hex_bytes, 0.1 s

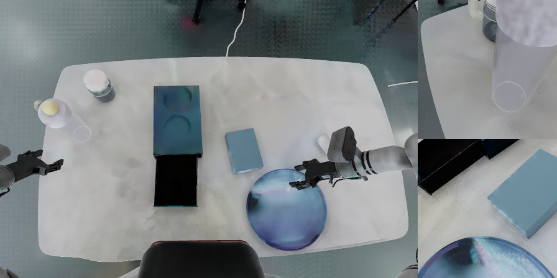R 318 757 123, -51 86 -2, 45 29 84, 57. L -412 763 167, 24 83 51, 92 -2 -40, 64. Camera 853, 7 95 29, 100 -7 0

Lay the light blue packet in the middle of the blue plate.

86F8588348007A8715188800800800800800800000
